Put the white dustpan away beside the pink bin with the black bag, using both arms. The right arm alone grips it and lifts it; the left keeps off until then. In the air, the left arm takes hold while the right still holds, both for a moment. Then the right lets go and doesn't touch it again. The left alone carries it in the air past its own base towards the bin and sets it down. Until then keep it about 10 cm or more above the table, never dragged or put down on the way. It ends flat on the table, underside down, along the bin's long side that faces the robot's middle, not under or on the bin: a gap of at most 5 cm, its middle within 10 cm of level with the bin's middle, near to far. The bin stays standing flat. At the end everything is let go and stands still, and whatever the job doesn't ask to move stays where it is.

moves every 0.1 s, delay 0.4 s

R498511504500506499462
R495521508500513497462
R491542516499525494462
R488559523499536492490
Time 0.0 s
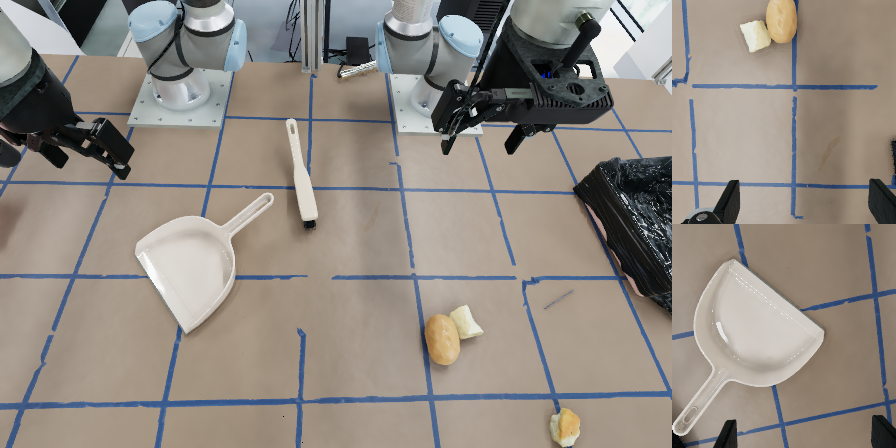C560 R423603326499600507401498517088 L556591332502600500400502496088

R486576529498546490474
R486588532498553488489
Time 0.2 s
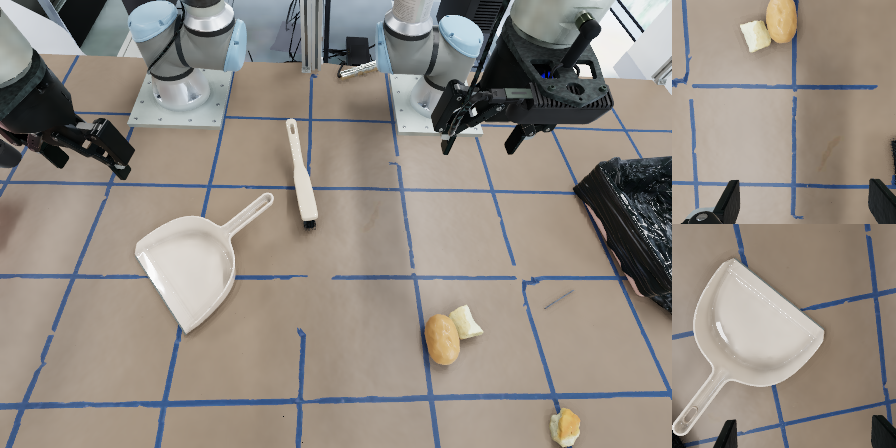C560 R423604327499600507402498518088 L556591332502600500400502496088

R487594533498556487500
R489597533498557487500
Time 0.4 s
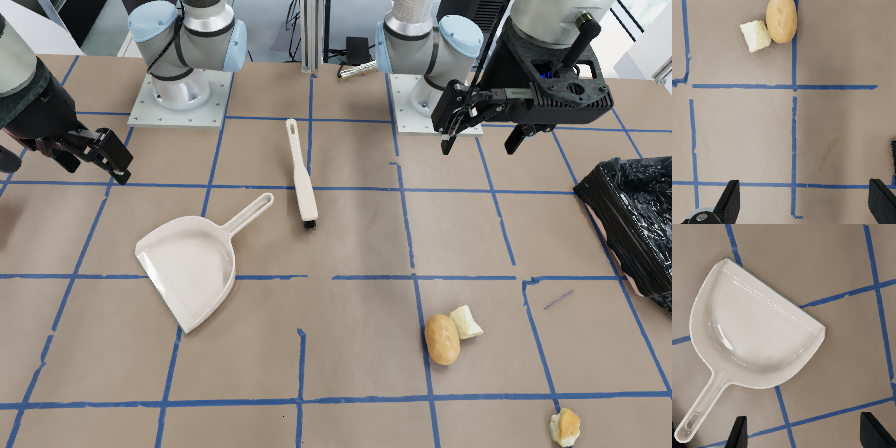C560 R422608328502600507404500526068 L556591332502600500400502496088

R493587528499551488500
R496578524499546490500
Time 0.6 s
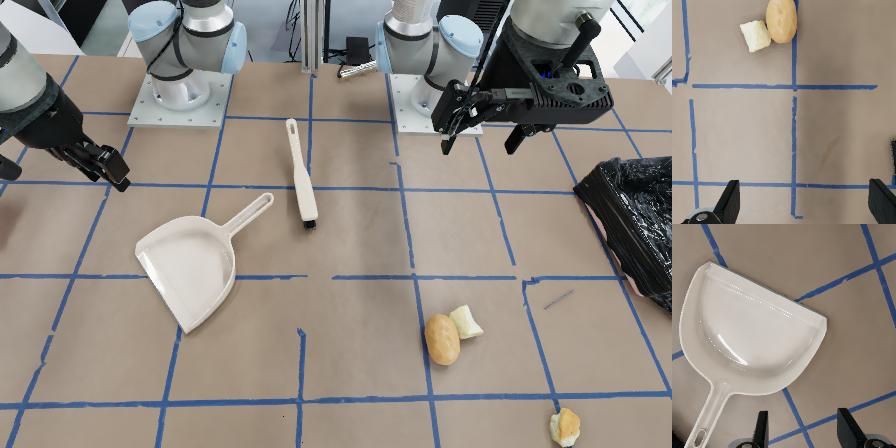C560 R420617331507600506410504543049 L556591332502600500400502496088

R498554517499532493500
R499534511500521495500
